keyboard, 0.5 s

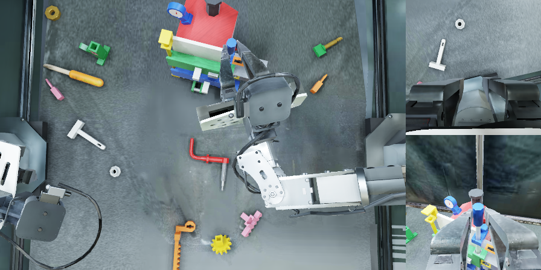R 40 434 162, -25 15 96, 97 1 25, 14. L -297 499 -47, 0 100 0, -27 0 -96, 22. Camera 719, -1 100 8, 100 1 0

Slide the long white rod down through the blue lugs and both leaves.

R> d1 f7 x14 L> x1
